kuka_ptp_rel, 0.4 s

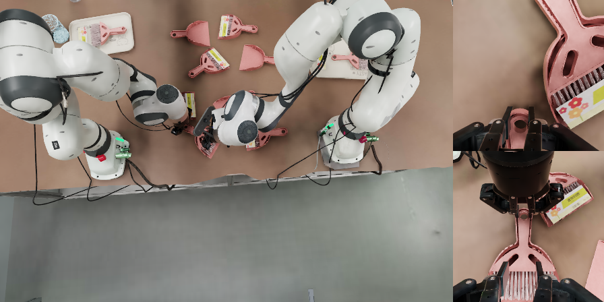R joints 41 29 52 -128 -86 145 102, 0 79 97, 27 41 -87, 84 -54 1, 38. L joints -80 6 0 -164 -1 170 -136, 65 182 17, 0 0 -100, 84 -54 0, 24. Camera -315 8 1161, 22 -1 -98, -7 -100 -1

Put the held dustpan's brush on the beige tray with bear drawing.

R: PTP_REL {A1 2.62, A2 6.15, A3 -3.81, A4 5.68, A5 -7.23, A6 -0.85, A7 2.19}
R: GRIP(38.2)
L: GRIP(0.0)
